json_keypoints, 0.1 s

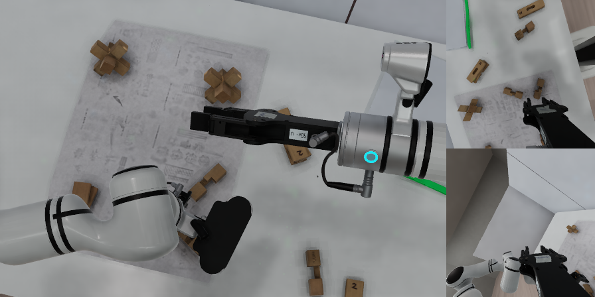R 359 51 362, -5 98 -17, 51 -12 -85, 39. L 296 98 53, 16 3 -99, -96 22 -15, 39. Camera 157 -17 949, 28 7 -96, 26 -97 0
{"right": {"points": [365.4, -66.8, 382.3, 344.3, 54.9, 386.8, 374.6, 47.7, 336.6]}, "left": {"points": [276.5, 94.7, 171.6, 267.0, 104.8, 48.8, 324.4, 91.8, 57.7]}}

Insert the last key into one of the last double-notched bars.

{"right": {"points": [357.4, -74.8, 377.0, 338.2, 47.3, 374.0, 369.0, 36.3, 324.1]}, "left": {"points": [276.3, 110.8, 173.8, 269.4, 107.6, 50.3, 328.5, 102.9, 61.8]}}
